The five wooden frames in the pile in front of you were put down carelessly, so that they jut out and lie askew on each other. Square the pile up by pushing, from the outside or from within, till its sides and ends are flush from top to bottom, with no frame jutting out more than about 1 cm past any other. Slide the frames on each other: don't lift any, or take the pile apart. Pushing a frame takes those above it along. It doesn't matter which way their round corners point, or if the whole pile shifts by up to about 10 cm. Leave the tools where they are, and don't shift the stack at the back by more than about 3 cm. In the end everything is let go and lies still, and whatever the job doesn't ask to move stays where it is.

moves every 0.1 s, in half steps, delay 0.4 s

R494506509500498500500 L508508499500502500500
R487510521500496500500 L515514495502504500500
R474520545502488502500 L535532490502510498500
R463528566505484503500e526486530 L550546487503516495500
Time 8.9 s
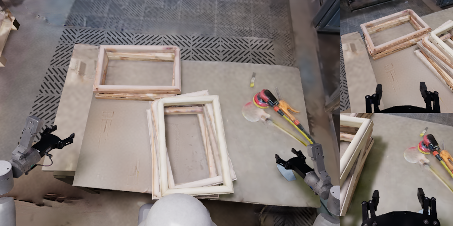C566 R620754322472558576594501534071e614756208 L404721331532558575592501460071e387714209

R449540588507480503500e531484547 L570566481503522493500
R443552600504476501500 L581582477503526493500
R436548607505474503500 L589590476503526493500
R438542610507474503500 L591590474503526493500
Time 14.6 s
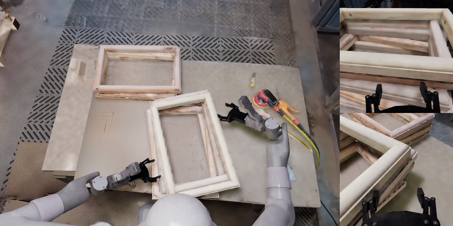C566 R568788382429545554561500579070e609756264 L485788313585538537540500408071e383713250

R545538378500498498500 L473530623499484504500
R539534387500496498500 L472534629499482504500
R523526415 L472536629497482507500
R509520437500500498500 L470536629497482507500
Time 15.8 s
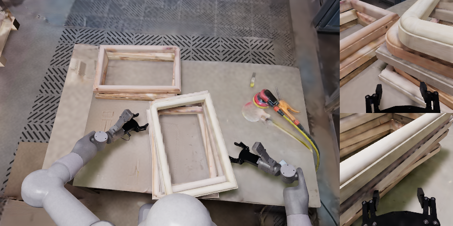C566 R575797336424540551556500583070e621754224 L465805382564546562570500428071e401724283

R497500496 L498504498
L500504498
L500504498
L498504498
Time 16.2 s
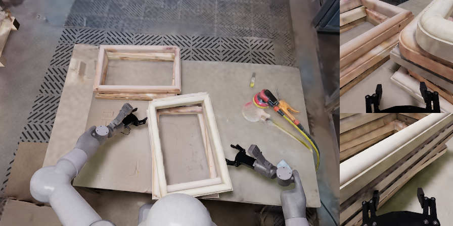C566 R571797333424540551556500583070e621753221 L464806387562547564572501430071e404727286

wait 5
R510506500 L502500500
R518512499500498500500 L504500501
R525534490500494500500 L511500502
R528546489504494499500 L514500501
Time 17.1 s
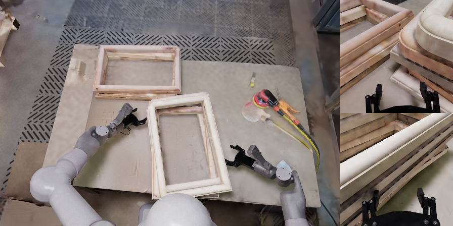C566 R570797333424540551555500583070e620754221 L464806387561547563572501430071e404727286

R513542492502496500500 L516500501
R497530494502498500500 L516498501
R494510501 L518498501
R499502504 L520498500
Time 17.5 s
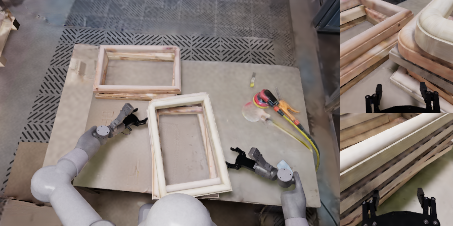C566 R572805329420539546550501586070e620755222 L466807387561547563572501430071e405727286

R496500499 L517496503
R491498494 L514496508
R485498486e508488488 L514494512
R483500483e508488486 L517494513
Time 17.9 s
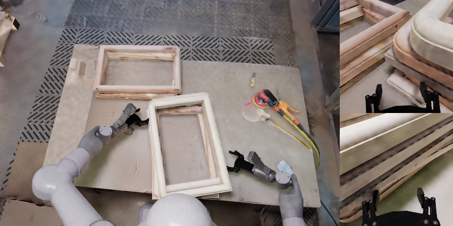C566 R571807328420539546550500587070e619756222 L468807387561547563572500430071e406727287

R480500481 L519494513
R480500481 L520494511
R483500483 L522494508
R488500488 L521494506
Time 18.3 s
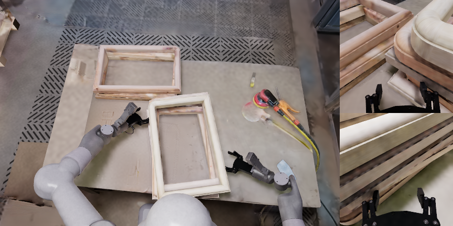C566 R569807327421539547551500586070e619755220 L468807389560548564572501431070e407727288

R495500493 L520494500
L520496497
L518496497
L518496497
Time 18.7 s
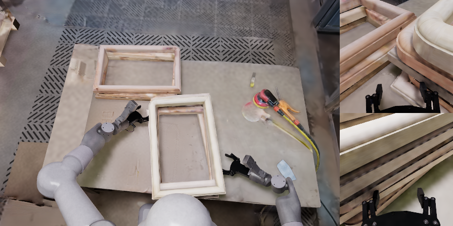C566 R565807324420539546550500587070e619754218 L469807392560548564573501431070e408728289

L518496497
L518494497
L520494497
L518496497
L518494497
L517494495
L517494495
L520494497
L520496497
R505502507 L512496488
R508502513 L504496479501506496500
R515504536499504496500 L496500452501510496500
R520506557499508496500 L488508431501512496500
R521506584501510496500 L490514408503514495500
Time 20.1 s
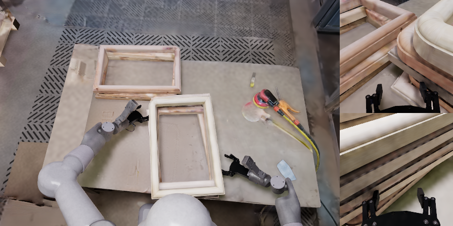C566 R565807324420539546550500587070e619755219 L469807391561547564572501431069e407728288

R518508600501512496500 L498516395503518493500
R512504616501512496500 L505518379503520493500
R510504624501514496500 L506518373505520493500
R511502628503514495500 L509518370503520493500
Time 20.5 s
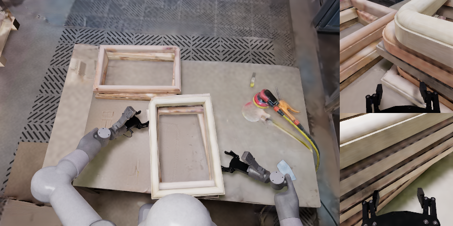C566 R567810332422541547552502585070e617758225 L468808378567544559566500425069e402727283

R510502626503514495500 L509518370503522493500
R510502624501516496500 L509516370503522491500
R508502623501514496500 L507520369503520493500
R503500609501512496500 L511518380503518493500
